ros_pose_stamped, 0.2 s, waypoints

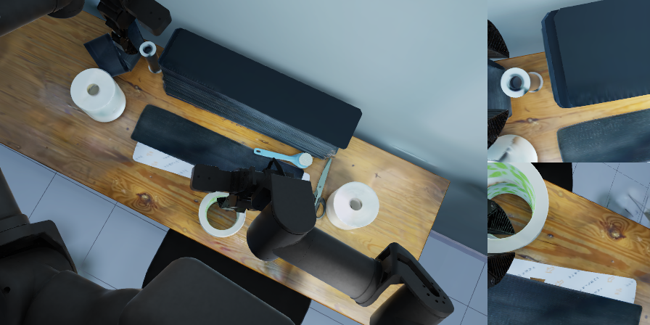R 258 103 95, -12 35 -93, 94 34 0, 19. L 489 431 158, -2 -8 -100, -98 18 0, 55. Camera 161 6 1133, 17 9 -98, 44 -90 0
right_pose: {position: {x: 0.2579, y: 0.1034, z: 0.0955}, orientation: {x: -0.565, y: -0.803, z: -0.111, w: 0.155}}
right_gripper: {position: 0.0189}
left_pose: {position: {x: 0.4888, y: 0.4314, z: 0.1576}, orientation: {x: 0.641, y: -0.766, z: 0.027, w: 0.033}}
left_gripper: {position: 0.0549}

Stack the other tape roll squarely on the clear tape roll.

right_pose: {position: {x: 0.2534, y: 0.1078, z: 0.0875}, orientation: {x: -0.564, y: -0.804, z: -0.110, w: 0.157}}
right_gripper: {position: 0.0000}
left_pose: {position: {x: 0.4902, y: 0.4288, z: 0.1576}, orientation: {x: 0.640, y: -0.767, z: 0.032, w: 0.035}}
left_gripper: {position: 0.0550}
